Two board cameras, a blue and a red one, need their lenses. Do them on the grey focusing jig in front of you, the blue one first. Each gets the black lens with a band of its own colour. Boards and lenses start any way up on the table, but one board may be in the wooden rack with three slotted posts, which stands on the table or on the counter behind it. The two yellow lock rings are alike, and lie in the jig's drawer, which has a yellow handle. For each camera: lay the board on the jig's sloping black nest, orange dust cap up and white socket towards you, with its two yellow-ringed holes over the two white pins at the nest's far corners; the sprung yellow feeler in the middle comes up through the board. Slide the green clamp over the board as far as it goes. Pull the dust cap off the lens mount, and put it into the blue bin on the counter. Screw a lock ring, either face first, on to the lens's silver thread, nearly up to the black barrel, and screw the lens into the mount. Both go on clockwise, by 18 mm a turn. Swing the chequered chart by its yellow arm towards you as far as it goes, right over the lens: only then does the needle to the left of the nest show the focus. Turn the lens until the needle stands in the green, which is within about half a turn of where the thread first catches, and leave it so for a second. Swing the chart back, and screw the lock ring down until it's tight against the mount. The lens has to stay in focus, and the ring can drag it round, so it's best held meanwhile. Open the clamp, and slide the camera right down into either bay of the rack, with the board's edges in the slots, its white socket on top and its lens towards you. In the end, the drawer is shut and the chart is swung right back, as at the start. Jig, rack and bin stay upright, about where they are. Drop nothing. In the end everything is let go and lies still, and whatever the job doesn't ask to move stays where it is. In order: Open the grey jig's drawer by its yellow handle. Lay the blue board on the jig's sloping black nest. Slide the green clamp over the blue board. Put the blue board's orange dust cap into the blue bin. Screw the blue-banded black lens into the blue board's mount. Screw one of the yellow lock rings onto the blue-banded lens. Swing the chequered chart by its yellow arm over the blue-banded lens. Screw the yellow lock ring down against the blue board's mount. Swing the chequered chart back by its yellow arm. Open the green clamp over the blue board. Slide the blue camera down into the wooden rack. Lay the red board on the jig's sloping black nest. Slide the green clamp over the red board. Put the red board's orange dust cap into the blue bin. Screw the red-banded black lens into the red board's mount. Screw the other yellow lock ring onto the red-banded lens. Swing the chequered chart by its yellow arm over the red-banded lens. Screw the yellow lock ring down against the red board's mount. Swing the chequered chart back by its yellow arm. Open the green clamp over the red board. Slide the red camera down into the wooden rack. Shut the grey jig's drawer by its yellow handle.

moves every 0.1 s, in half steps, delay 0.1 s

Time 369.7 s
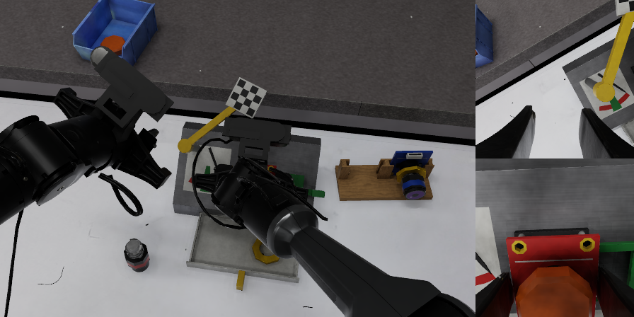C555 R504668357506582556599504484060 L468627355522563574579533448033

hold
hold
hold
R499500504
R499500506
R501504506
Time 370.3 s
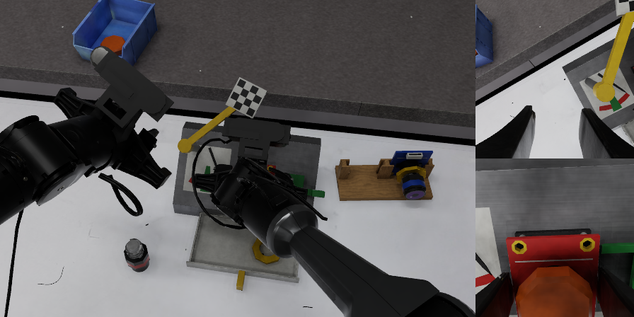C555 R504669358505582557599504484060 L468627355522563574579533448033

R501510506
R501508504
R500506502
hold
hold
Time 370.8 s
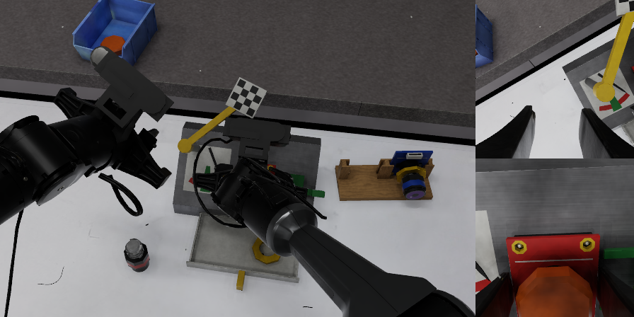C555 R504670359505582557599504484060 L468627355522563574579533448033

hold
R500502502
R499502504
R499506504
R501510504
R500508502
R500506502
R500504502
R500506500
R500506500
R500506502
R500504500498498500516
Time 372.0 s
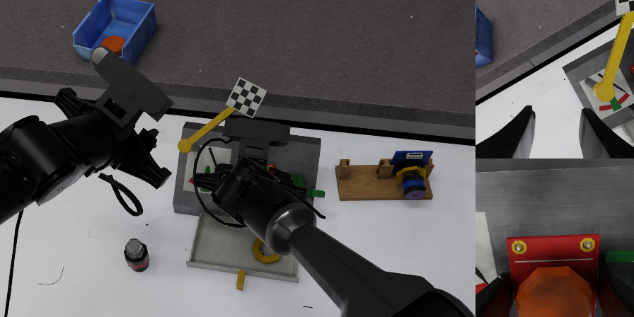C555 R504671359505582557599504484060 L468627355522563574579533448033

R500504500498498500516
R500504500500498500514
hold
hold
R501500496
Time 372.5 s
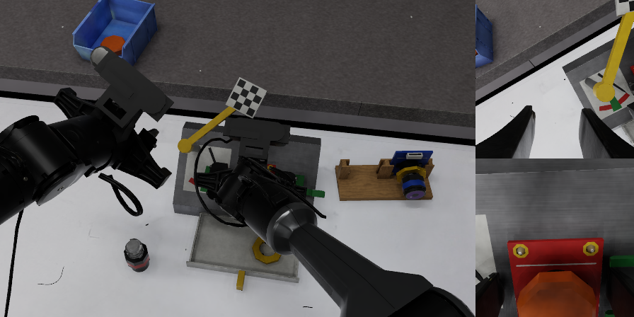C555 R504671360504582557599505485074 L468627355522563574579533448033

R501500496
R501494482495502497500
R498488468493502495500
R503472461493500495500
R502456457495498495500
R522446465495492487500
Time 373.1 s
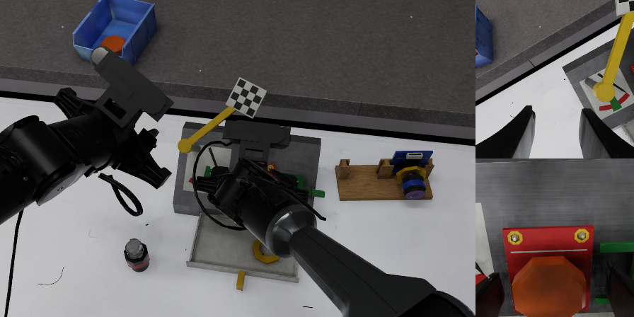C555 R505669357507583555599502485074 L468627355522563574579533448033

R540444476496488478500
R558446483494482471500
R564448486494478467500
R573466488493476465460
R573484490495476464460
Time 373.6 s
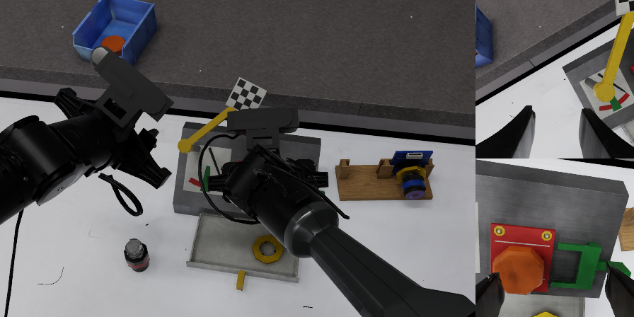C555 R512658353512583555599487497067 L468627355522563574579533448033

R565508490494478467470
R553520492494482471490
R540522495496486478500
R532520496497488482500
R520512498498492488500
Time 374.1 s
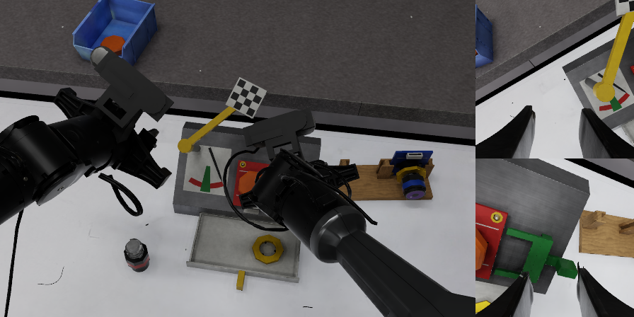C555 R523659351520582554595470511032 L468627355522563574579533448033

R518510497499496492500
R515510495497498493500
R519512492497498493500
R519514492495498493500
R521514490495498493500
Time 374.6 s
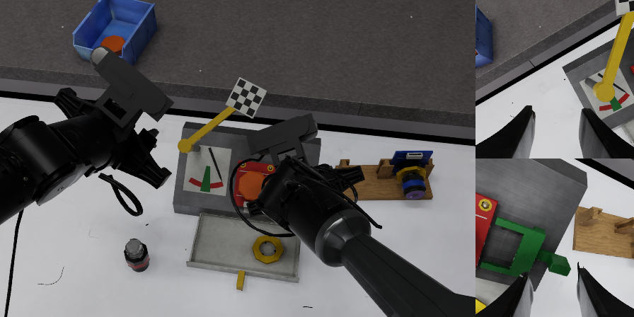C555 R526661350521582553593466515032 L468627355522563574579533448033

R515510493486466470500
R509506494478434449500
R506504497471408432500
R504504497470400426500
R504502497469400424500
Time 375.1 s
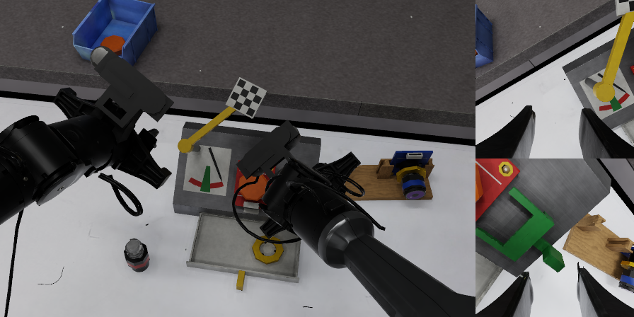C555 R528663349523583551576452543032 L468627355522563574579533448033

R502502500469400424500
R502502500478432449500
R500504500487464472500
R500504500494490489500
R500506500
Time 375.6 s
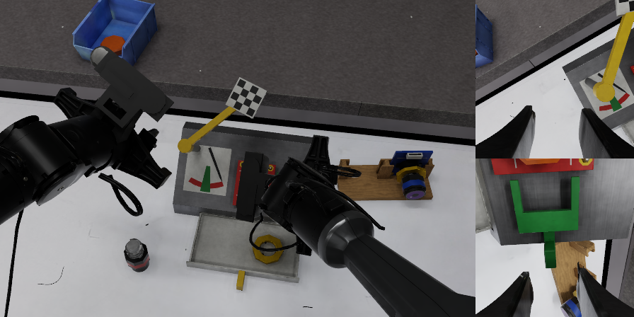C555 R530662349525582551517444581032 L468627355522563574579533448033

R500508498
R501510496
R501508496
R502506498
R502504498
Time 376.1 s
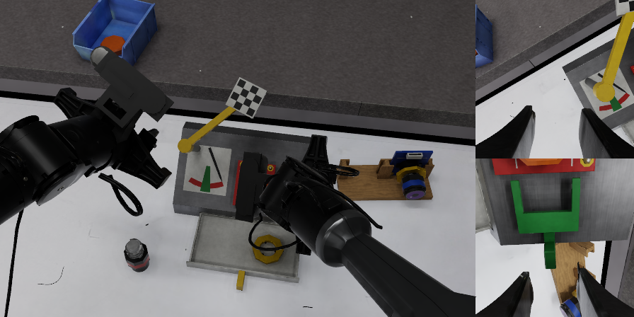C555 R530662349526582551516445582032 L468627355522563574579533448033

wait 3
R504506509502500500500
R508514521504498501500
R509524527
R509530529
R511530524502500500500
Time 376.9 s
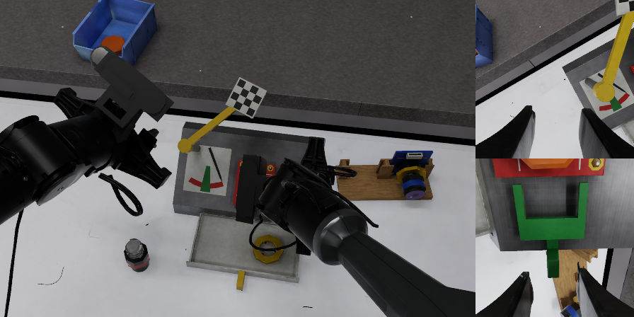C555 R530665350526582551514445582032 L468627355522563574579533448033

R512528518500502500500
R508514513
R504502511
R502494510505502503475
R502492510505500503475
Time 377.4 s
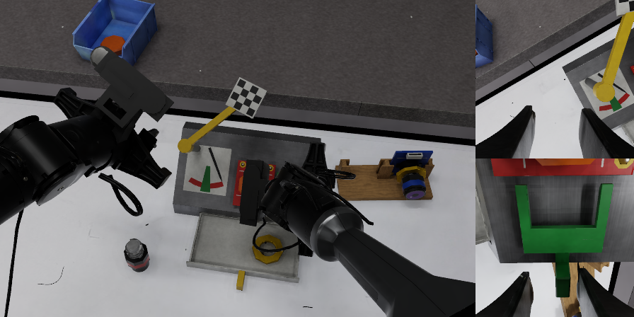C555 R531670352527583549514446583025 L468627355522563574579533448033

R504494509504500501488
R504500501
hold
hold
R486496501
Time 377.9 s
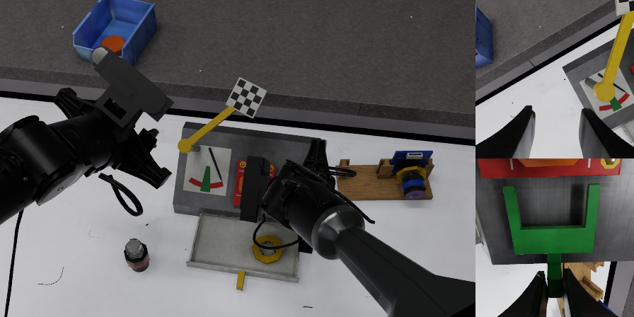C555 R532670353527582550515445582010 L468627355522563574579533448033

R472492501
R474492501
R466492504
R464492505
R462492505
R468492504
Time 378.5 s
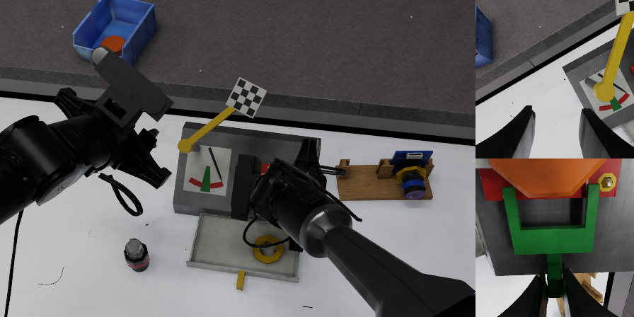C555 R529670353528582550515445582010 L468627355522563574579533448033

R470494504
R472496505
R472496505
R472498505
R476498504
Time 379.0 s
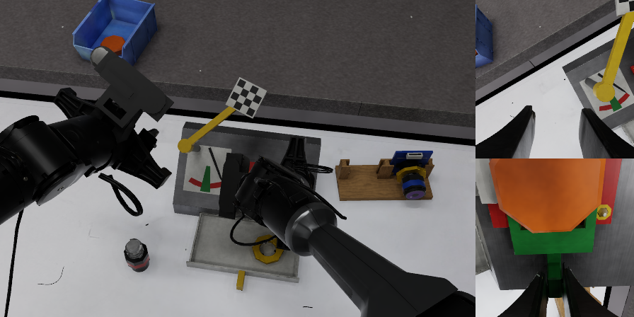C555 R524670354528582550515445582010 L468627355522563574579533448033

R482498503
R487498505
R487498505
R487498505
R487498505
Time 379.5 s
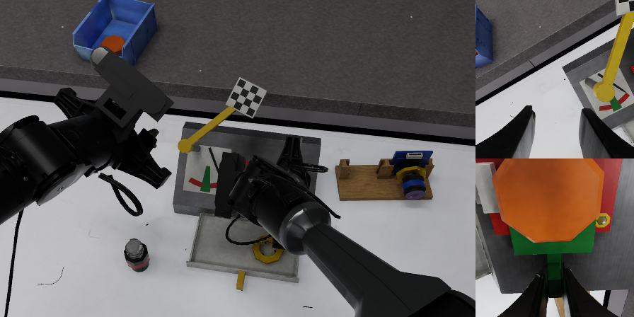C555 R523670354529582550515445582010 L468627355522563574579533448033

R486498503
R488498502
R489498504
R489498504
R488498502
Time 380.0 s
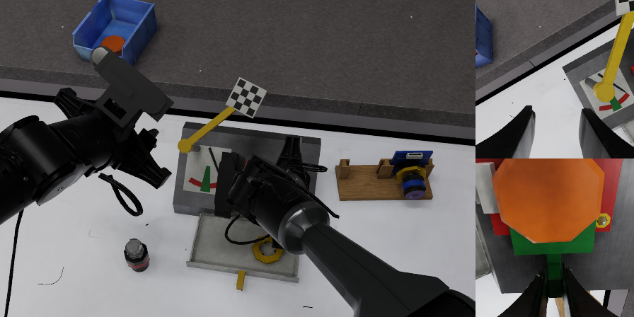C555 R523670354529582549516445582010 L468627355522563574579533448033

R490498502
R491498504
R490498502
R490498502
R491498504
R492498501
R492498501
R493498503
R493498503
R492498501
R492498501503498504521
R492498501503498504521
R498498500500500502513
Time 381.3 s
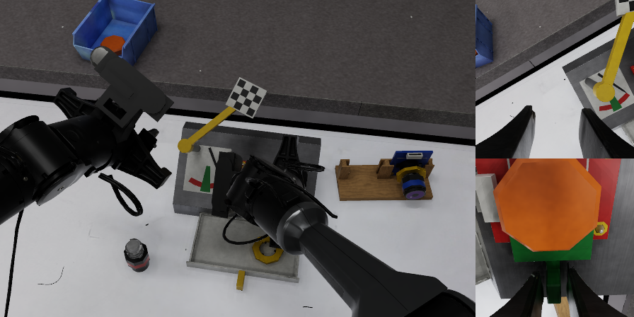C555 R521670355527582551515444582023 L468627355522563574579533448033

R515498495
R515498495
R513498495
R513500495
R513500495
R511500496
R509498496
R503490483498502498500 L498514478496500503531
R499482472495502497500 L496528456493502507531
R505472473496504499500 L489530431492502510518
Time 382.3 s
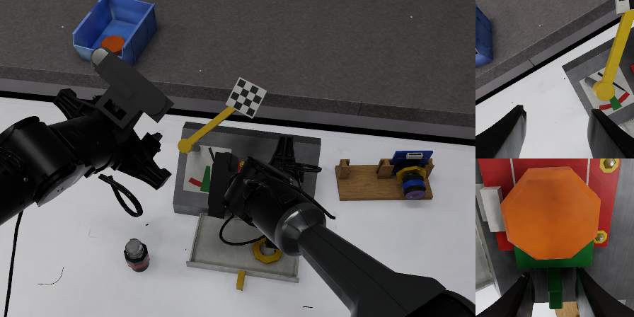C555 R520669354526582551515445582029 L468628354522564574578533448053

R510468476498504500500 L486522413494502509500
R509480484 L486510436495500505500
R530482488499508504500 L496510448495500505500
R551482490499512506500 L508514456495502505500
R573476488500518508500 L526526463492502510500
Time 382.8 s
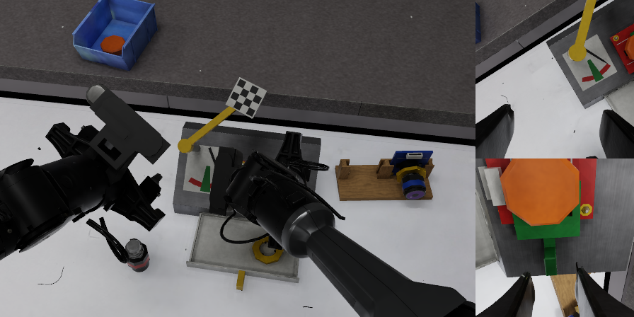C555 R522663351527583549519445581029 L467630342522567571576534445063

R586470490500520510500 L536532475490502512500
R577472489500520510500 L538534487490500514500
R575472486502518510500 L547546491491500516500
R574472482502518510500 L555554492489502518500
R574474480502518510500 L557558491489502518500
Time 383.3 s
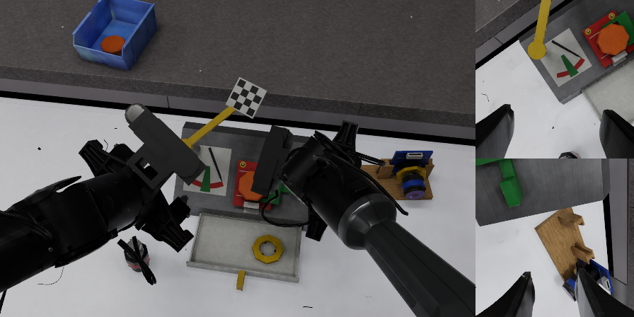C555 R538656349528584546535446577029 L477635338521571567573534441063

R573472478504518509500 L554556494489500518500
R572472474504518509500 L551552499491498518500
R570474474506518509500 L547546501493498518500
R566474473506518509500 L546540518495498517500
R562476474506516509500 L547534534495498517500
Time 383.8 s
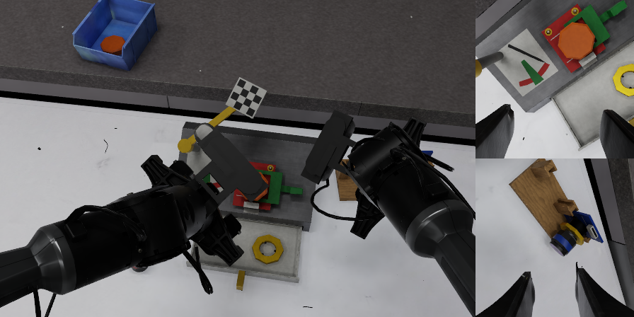C555 R551648344529584546548446569029 L490645338517576562569536437063

R545484481505512507500 L533524533497498515500
R532490486505508505500 L524520532497498515500
R519498492503504504500 L516518532498498513500
R513502495 L512514532498498511500
R510504498502502502500 L507510525498498511500
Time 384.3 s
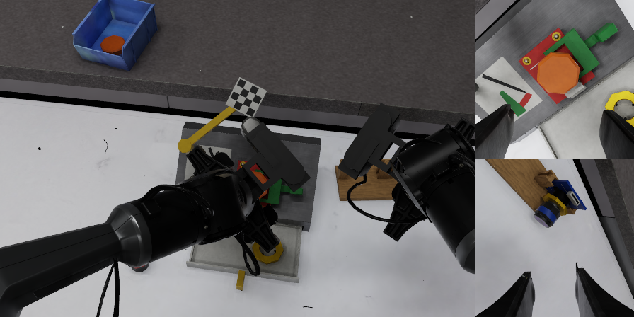C555 R561641339530583547556445562029 L502652345514579560566538435063

R506508501 L495504517498496509500
R503512504 L490502512500496508500
R501514506 L488502510500496508500
R501516506 L488500510500496508500
R499516506 L488500510500496508500
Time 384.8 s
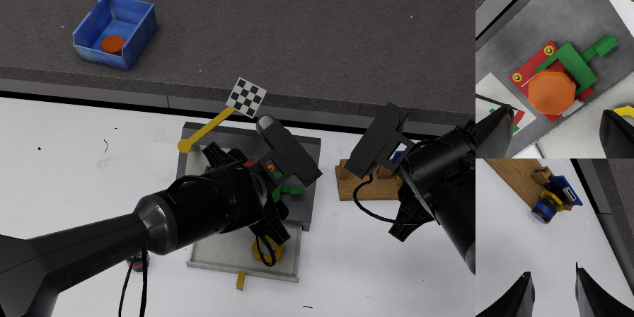C555 R563640338530583547557445561029 L505655349513580559565538434063

R499512506 L488498510500496508500
R498508509 L487498508500496508500
R499508506 L487496507500496508500
R501508504 L482492503501496506500
R500506502 L482488501501496506500
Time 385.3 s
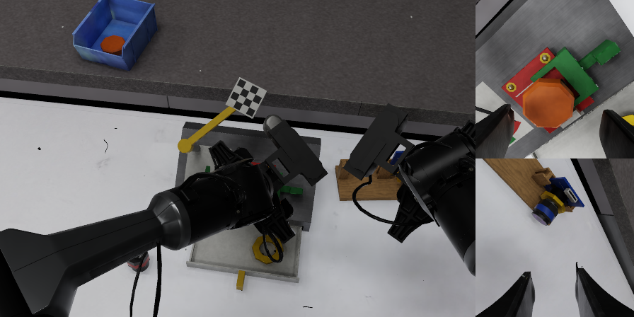C555 R562641339530583548557445561029 L507658351512580559564539434063

L480486500501496506500
L480484500501496506500
L480484500501496506500
L480484500501496506500
L484484499
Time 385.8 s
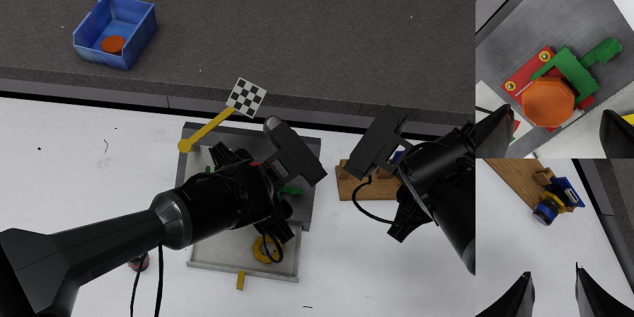C555 R563641339530583547557445561029 L507659351510581558563540434063

L488484500
L494484501
L496490501
L498494500
hold
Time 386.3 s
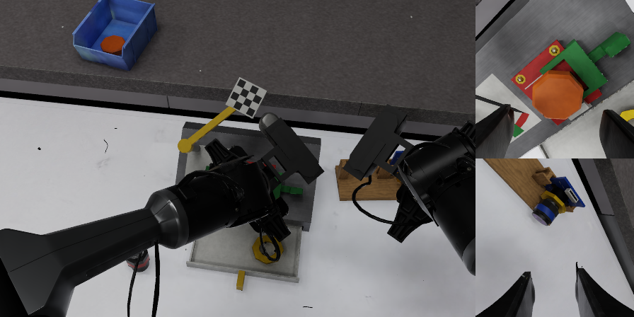C555 R563641339530583547557445561029 L505657351508581559564541435063

hold
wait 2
L504508511502504500500
L508514521504506499500
R485500497497486493527 L509526529504506499500
R470500491495470483527 L514540530
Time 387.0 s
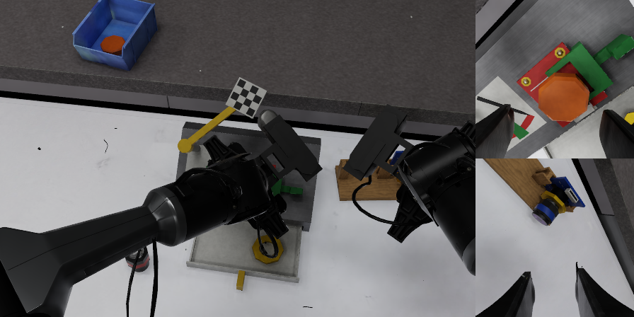C555 R563641339530583547557445561029 L504657352508580559563542435063

R459498485494458477515 L513548524500502502500
R452492481495452474500 L510546521498502502500
R453482478499454476500 L510532512
R457480478499454476500 L509518506
R459482477499456474500 L511508502
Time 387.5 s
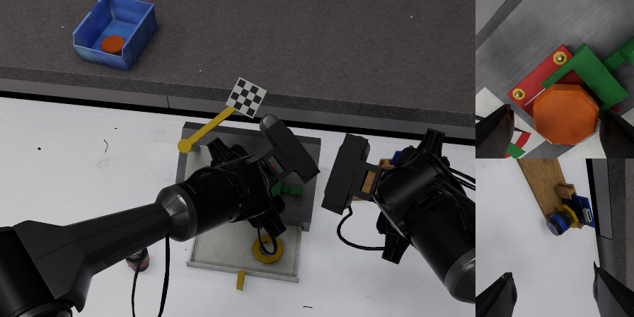C555 R556643336529582550534442574056 L505664357507580559562543434063

R459484477499454474500 L511506502
R459484475499454474500 L509506502
R461486475499454474500 L509506502
R461486475501456473500 L508506500500502498460
R463488474501456473500 L504504501500500498460
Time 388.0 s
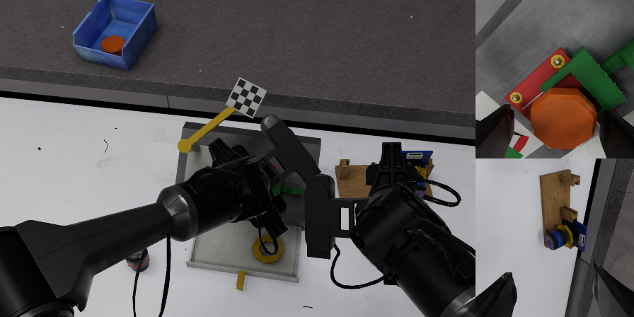C555 R548641331525578557501441581056 L505664357508580560561543434063

R463490474501456471500 L502502500500500498460
R464490472501456471500 L498500502500500500460
R466492472501456471500 L498500502500500500460
R466492472501456471500 L498500502500500500460
R466494472500456469500 L496496491498498500490
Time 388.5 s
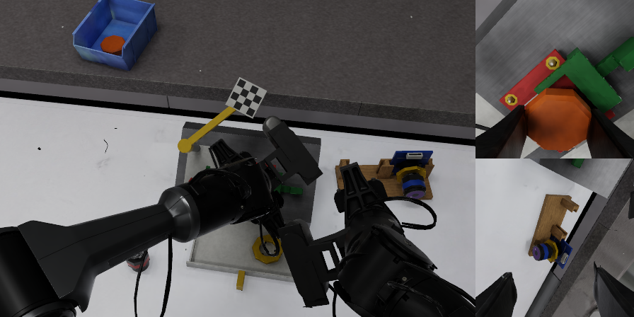C555 R540639325519574564464444575056 L506665357509580559561543433044

R466496472502456469500 L496494478496498503490
R468496471502456469500 L490486467
R470496471504456469500 L484476456495498505490
R470496473505458471500 L465466444493498503490
R473498477505460471500 L447462433490496502490
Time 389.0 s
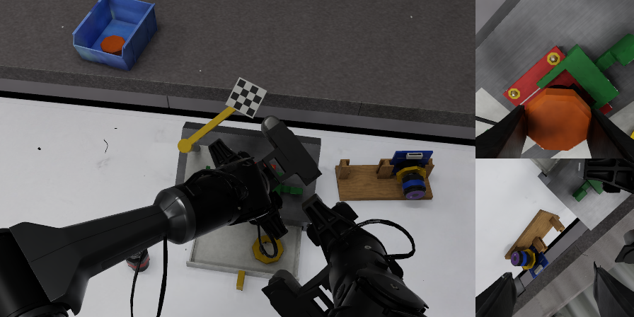C555 R533638320512571570435452559056 L505662354508580559561543433044

R479498484504470477500 L452470442492496500490
R481498485504472479500 L452470440493496497490
R481498487504474479500 L448472439493496497490
R479500486504472477500 L442472432493496497490
R486500492503480481500 L462482448493496497490
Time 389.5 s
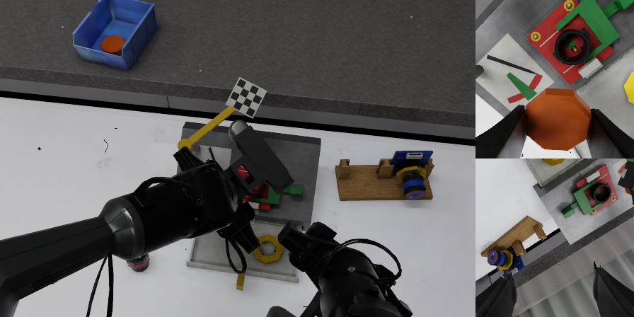C555 R528638316505568574419460543056 L494654345508582557563540434044

R484500493505478481500 L460486451493496495490
R480500494505476481500 L451488446491494494490
R474498491506472477500 L438488439488494492490
R481498495505480481500 L457494453491494494490
R471498497506476478500 L455496464488494488490
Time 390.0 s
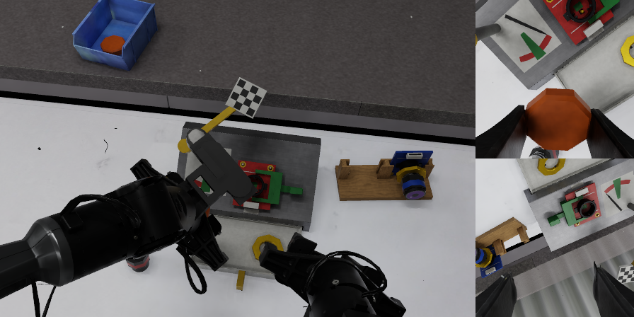C555 R524637315500565576410467528056 L483647335511583555567535435044

R459500498510470476500 L445496470483492485490
R442504505509466474500 L442494493482492479490
R431510513509468474500 L448492514483490475490
R435516520506476477500 L461492540487492472490
R440512526507482482500 L470494555491492473490
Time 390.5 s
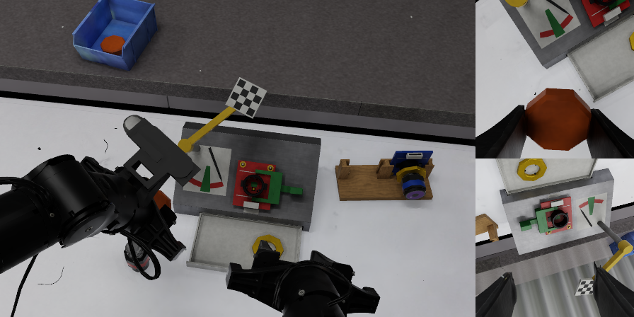C555 R514637315492562578403476509056 L471642335518585550576521438044

R448510528505486485500 L477492561493492473490
R454510527506490487500 L478486567499492474490
R456510525504492489500 L479486571501492473490
R455510523504492489500 L477488573503490475490
R467506518504494491500 L486494558502492479490
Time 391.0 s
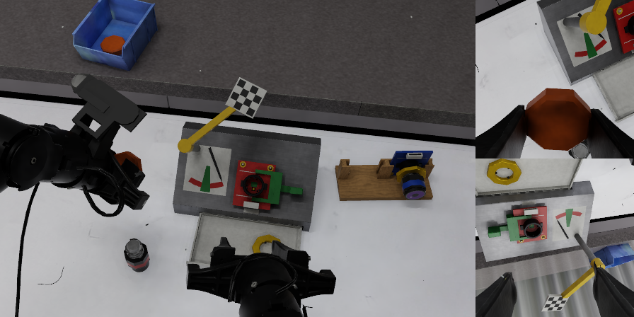C555 R503641319488562578402482499056 L461638348527581551582509443044

R469508518504494491500 L484492556504492479490
R467508518506494491500 L477488559506490478490
R461510522506494491500 L468482567510488478490
R469506518505496493500 L478486557508490480490
R470506516505496493500 L476484555511490482490
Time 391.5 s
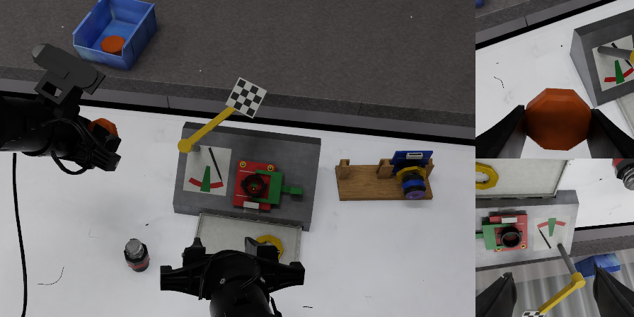C555 R494645322485562577401485493056 L452634358531576558586504449044

R468506516506496491500 L470480559511488484490
R465508517506494491500 L461474564513486483490
R472504515507496493500 L472480556511488484490
R472504515507496493500 L472480558513490483490
R468506516507496493500 L471476564513488485490
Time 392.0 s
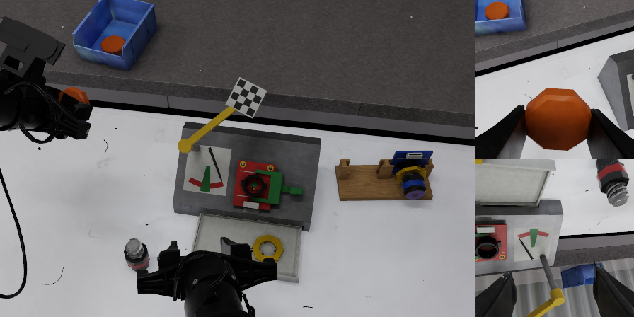C555 R487649324483562577401488488056 L442629368530569566589505454044

R465508517507494493500 L467470571515486485490
R474502513507496495500 L476474557513488485490
R474502513507496495500 L482476565514490487490
R470504514507496493500 L483476574514490487490
R464508515507496493500 L480472587514488487490
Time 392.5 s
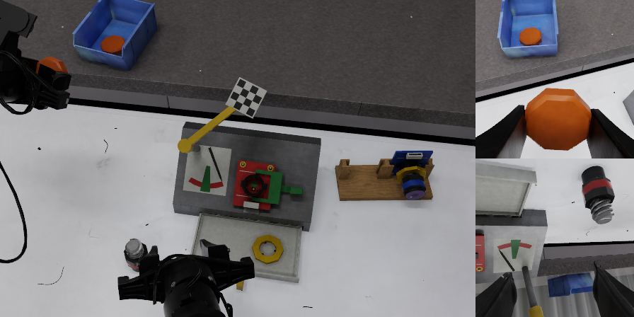C555 R480655325480562576402491482056 L434624378528563573591507460044

R478500512507498495500 L488478565512490488490
R478500512507496495500 L503484571510492488490
R474502513509496494500 L517486580510492486490
R466506515509496494500 L524486593512492486490
R465510511509496492500 L532494596512492486490
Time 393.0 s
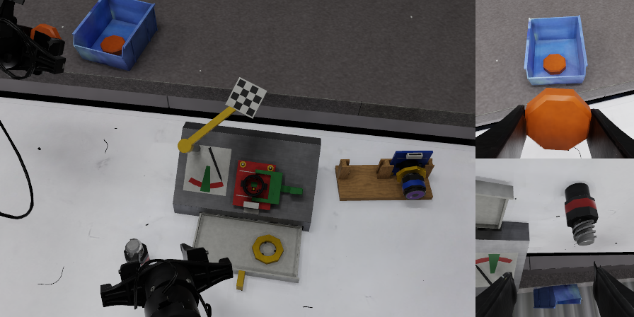C555 R473661326478563574403494477056 L430622393524558578593509464044

R467512510507496493500 L538500595511494484490
R469512510507496493500 L542500594511494484490
R482500512507498495500 L535494567509494484490
R488496512509500494500 L535496558509494484490
R492494512507502497500 L537498554509496484490
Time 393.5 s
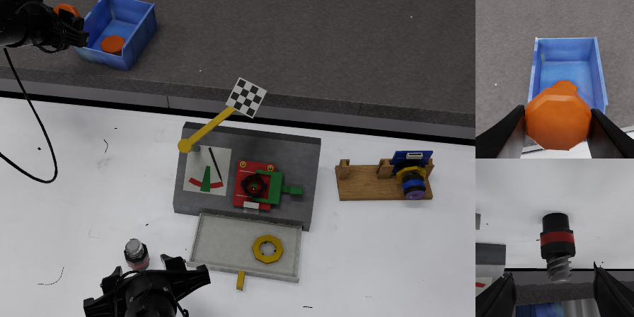C555 R466669325476565572404497471056 L433628409523556579594507468044

R492494512507502497500 L539498554509496484490
R496492511507502497500 L537496546509496484490
R500482512507504497500 L535492536510498486490
R502472512510504498500 L533486526510498486490
R505466513510506498500 L530482521510498486490
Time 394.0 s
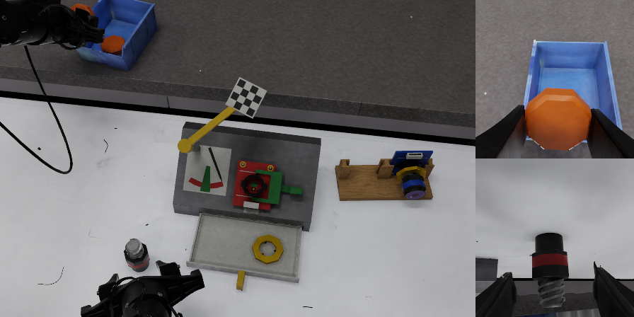C555 R464674325476566571405499469056 L435634417522556580595505470044

R507466513510506500500 L530478517510498486490
R507466513510506498500 L528474517510498486490
R507468515510506498500 L528470517512498488490
R508470513508506499500 L528470517512498488490
R508478509506504499500 L527470515512500488490
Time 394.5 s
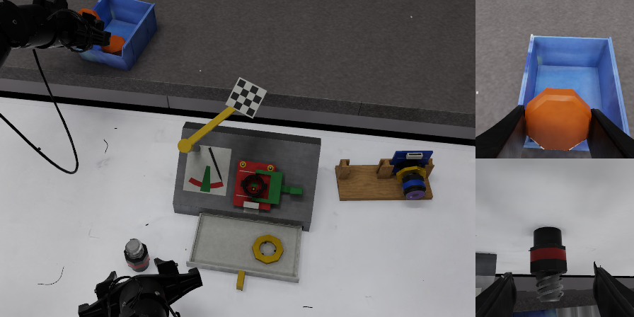C555 R463673326477565572405500470056 L436639420522557579595504470044

R505482505 L527464511512500488490
R502488502 L526458507512498488490
R500492502 L526454507512498488490
L525452505512498488490
L523452506512500488490
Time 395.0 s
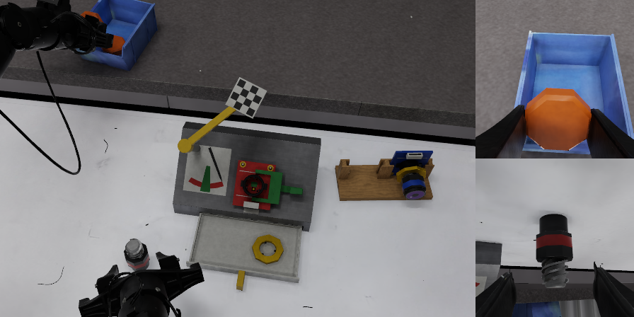C555 R464670327478563574404501471056 L437640421522557579595503470044

L521460504510500488490
L514468501508500490490
L506476501505500495490
L502484500
L500496498
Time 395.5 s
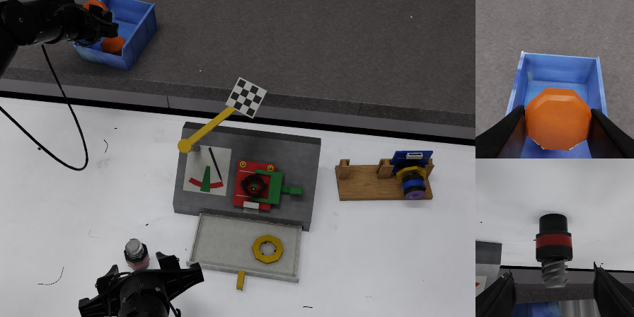C555 R464670327478563574404501471056 L440636422525552582596499471044

hold
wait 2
L500504498
L500504498
R496502513 L501512506500500500490
R492504524503498504500 L502518512502500500490
